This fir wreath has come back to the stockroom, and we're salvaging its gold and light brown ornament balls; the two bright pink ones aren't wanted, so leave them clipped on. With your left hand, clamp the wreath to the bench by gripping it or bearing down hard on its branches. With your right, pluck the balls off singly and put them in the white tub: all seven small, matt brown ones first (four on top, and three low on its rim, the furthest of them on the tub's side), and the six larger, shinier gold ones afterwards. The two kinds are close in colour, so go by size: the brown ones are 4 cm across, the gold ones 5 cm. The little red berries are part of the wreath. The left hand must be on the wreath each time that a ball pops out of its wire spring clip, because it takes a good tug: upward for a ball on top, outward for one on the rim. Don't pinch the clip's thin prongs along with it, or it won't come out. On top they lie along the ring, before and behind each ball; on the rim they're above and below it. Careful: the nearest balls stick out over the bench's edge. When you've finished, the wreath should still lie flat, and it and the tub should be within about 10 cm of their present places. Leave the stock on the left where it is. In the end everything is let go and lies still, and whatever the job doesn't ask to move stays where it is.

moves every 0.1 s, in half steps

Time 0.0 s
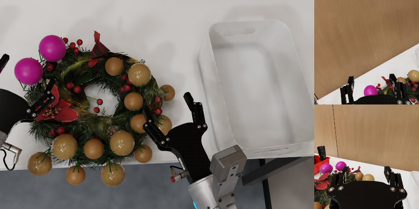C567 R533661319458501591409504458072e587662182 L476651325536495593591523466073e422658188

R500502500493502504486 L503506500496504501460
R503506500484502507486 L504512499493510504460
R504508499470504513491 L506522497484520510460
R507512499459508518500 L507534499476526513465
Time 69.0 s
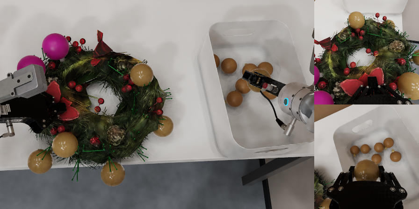C567 R584677341495582558405479522048e610628226 L489692324577557528533503406001e427635228

R510500501 L476546482491496508505
L476546482491498508506
L476546482491498508506
L476546482491498508505
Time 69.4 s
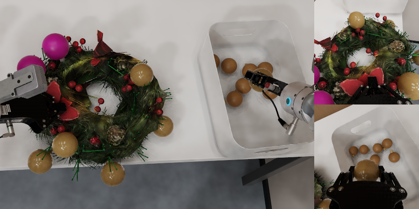C567 R585677341496582558405480522048e610627226 L489692324577557529533503406001e426635228

L476546482491498508505
L476546482491498508506
L476546482491498508506
R506516503 L476546482491498508505
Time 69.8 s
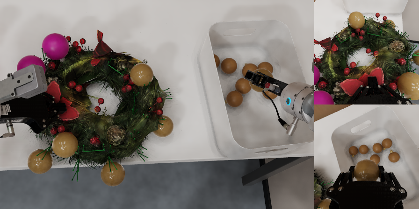C567 R585678341496582558404480521048e610628226 L489692324577557529533503406001e426635228

R511532506 L476546482491498508505
R523560509 L476546482491498508506
R527580510 L476546482491496508506
R533590507 L476546482491496508505
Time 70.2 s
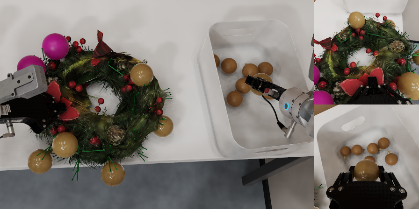C567 R589687343496581558404480521048e609629226 L489692324577557529533503406001e426635228

R531590509 L476548482490498507505
R528580509 L476546482490498507506
R524570507 L476546482490498510506
R516544507 L476546482490496510505
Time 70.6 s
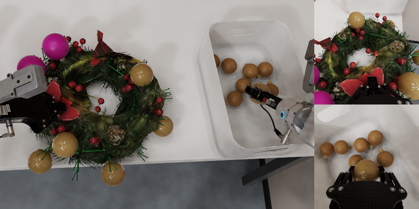C567 R596704345496582558404480521048e605631229 L489692324577557529533503406001e426635228

R510528504 L476546482491496508505
R501512504499500499514 L476546482491498508506
R499504501499500499513 L476546482491498508506
R497504500500500500511 L476546482491498508505
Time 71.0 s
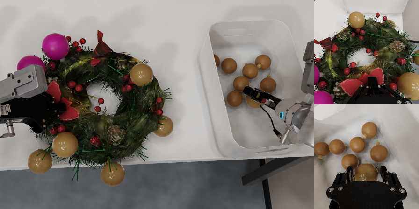C567 R596706346496582557404481521058e604631230 L489692324577557529533503406001e426635228

L476546482491498508505
L476546482491498508506
L476546482491498508506
L476546482491498508505
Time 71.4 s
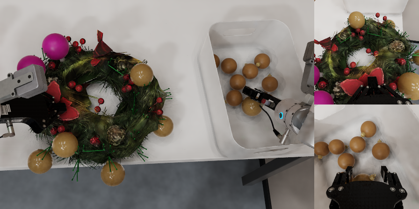C567 R596706346496582557404480521059e604631230 L489692324577557529533503406001e426635228

R496480496501498499500 L476546482491498508505
R494456494500496497500 L476546482491498508506
R487414493501492496500 L476546482491498508506
R480382491506488494500 L476546482491498508505
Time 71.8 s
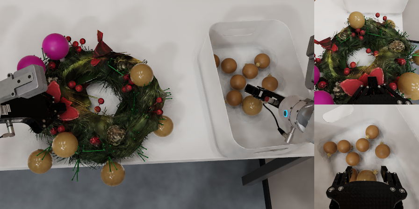C567 R594696344496582557403483518059e608629227 L489692324577557529533503406001e426635228

R455380477507486493508e535494468 L476546482491498508505
R435398460506486492508e526504466 L476546482491498508506
R404444440504486496505 L476546482491498508506
R397478430506486494500 L476546482491498508505
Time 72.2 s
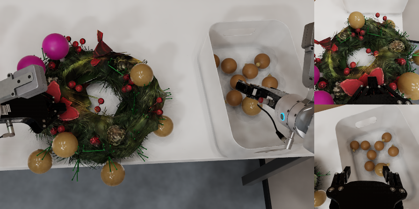C567 R580679335496580560401488509066e613629221 L489692324577557529533503406001e426635228

R390504423504484493500 L476546482491498508505
R391510425501486493500 L476546482491498508506
R388514425501486493500 L476546482490498507506
R383512425503484494500 L476546482490498507505
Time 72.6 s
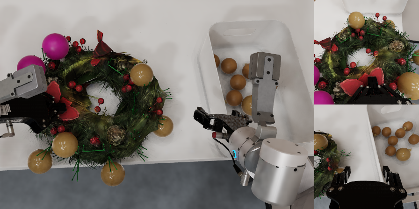C567 R559680321495579561400494500066e612635217 L489692324577557528533503405001e426635228

R384514423503484494500 L476546482491496508505
R386512425503486494500 L476546482491496508506
R384512423503486494500 L476548482491498508506
R383512425501484496500 L476546482491498508505
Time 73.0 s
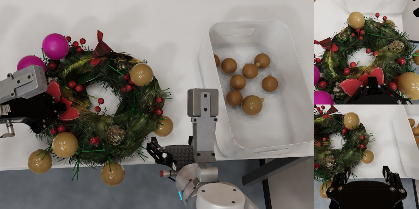C567 R540682308494578563400499492066e607640217 L489692324577557529533503406001e426635228

R384518423501484496500 L476546482489496508505
R387522426503486494500e438548497 L476546482489496508506
R407548438501486496500e446544489 L476546482491498508506
R425572447501486496500 L476546482491498508505
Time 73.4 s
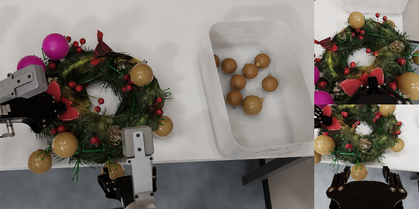C567 R517689294491576565402504481066e595649217 L489692324577557529533503406001e426635228

R466568469499492496500 L476546482491498508505
R484550484497494497500 L476546482491498508506
R500522500 L476546482491498508506
R500508497 L476546482491498508505
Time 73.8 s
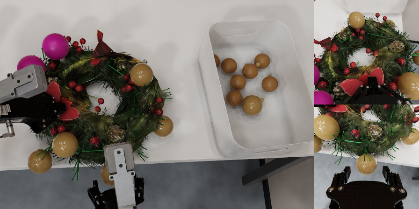C567 R514697291490577564403506478066e594651215 L489692324577557529533503406001e426635228

L476546482491496508505
L476546482491496508506
L476546482491498508506
L476546482490498507506
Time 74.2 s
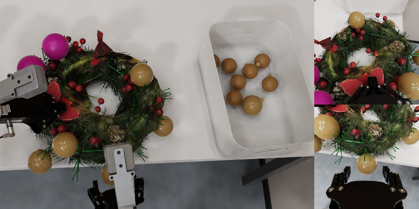C567 R514698291490577564403506478066e594651215 L489692324577557529533503406001e426635228

L476546482490498507505
L476546482491498508505
L476546482491496508506
L476546482491496508506
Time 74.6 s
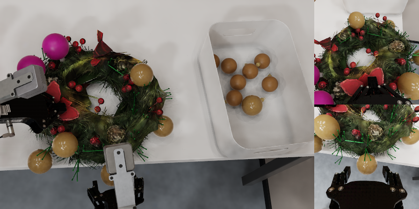C567 R514697291490577564403506478066e594651215 L489692324577557529533503406001e426635228

L476546482490498510505
L476548482489498508505
L476546482491498508506
L476546482491498508506
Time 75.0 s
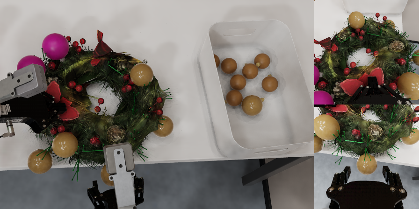C567 R514697291490577564403506478066e594651215 L489692324577557528533503406001e427635228

L476546482491498508505
R500514511 L476546482491496508505
R499526521499502501500 L476546482491496508506
R501530524 L476548482491498508506
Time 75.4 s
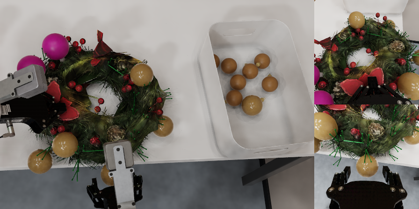C567 R513701293490577563403505478066e593651216 L489692324577557529533503406001e426635228

R500526525 L476546482491498508505
R500520520 L476546482491498508505
R500512514 L476546482491498508506
R500506508501500499460e493508493 L476546482491498508506
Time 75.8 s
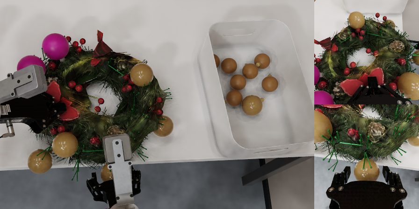C567 R513704296490577563403506478061e591652217 L489692324577557529533503406001e426635228

R501502504501500499460e494508492 L476546482491496508505
R500504497499500501460 L476546482491496508505
R501502499499500501460 L476546482490498507506
R501502499500500500460 L476546482490498507506
